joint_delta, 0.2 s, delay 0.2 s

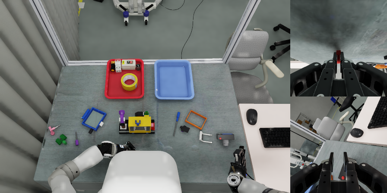R joints -24 -75 88 -101 -52 -20 -64, 317 -519 165, 86 -43 -26, -46 -45 -77, 23. L joints -33 24 -68 -69 110 39 2, 323 13 24, 2 -79 -61, 100 1 2, 8. Camera -14 -23 1292, 49 0 -87, 1 -100 0

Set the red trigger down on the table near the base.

L501492495522486499481492
